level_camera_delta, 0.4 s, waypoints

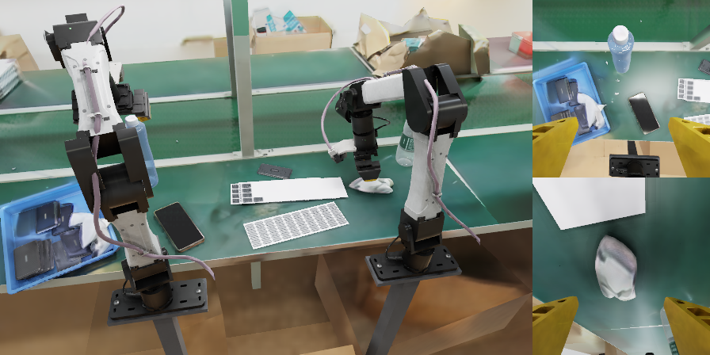R 295 683 860, 25 97 0, 8 -2 100, 90. L -330 436 724, -9 88 47, 98 0 18, 94. Camera 754, 0 64 77, 100 0 0

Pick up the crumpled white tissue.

R499515496497496499499
